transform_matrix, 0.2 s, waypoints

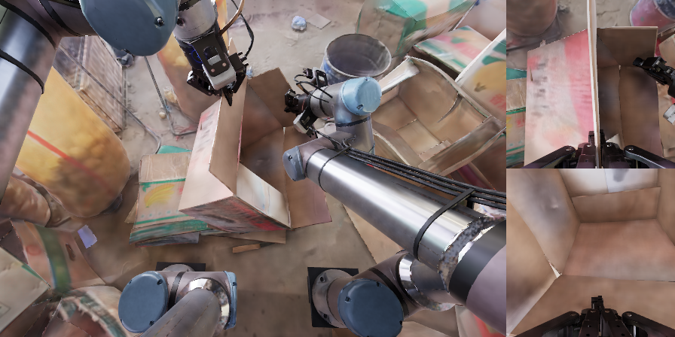R 572 -99 389, 55 38 -75, 33 72 61, 0. L 435 78 570, 0 -19 -98, -3 -98 19, 5. Camera 82 0 945, 42 3 -91, 3 -100 -1
right matrix: -0.767 0.335 0.547 0.572 0.583 0.718 0.379 -0.099 -0.266 0.610 -0.747 0.389; gripper: 0.000
left matrix: 1.000 -0.032 0.001 0.435 -0.031 -0.981 -0.189 0.078 0.007 0.189 -0.982 0.570; gripper: 0.005

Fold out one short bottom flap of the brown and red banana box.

right matrix: -0.767 0.334 0.548 0.593 0.584 0.718 0.379 -0.109 -0.266 0.611 -0.746 0.393
left gripper: 0.000
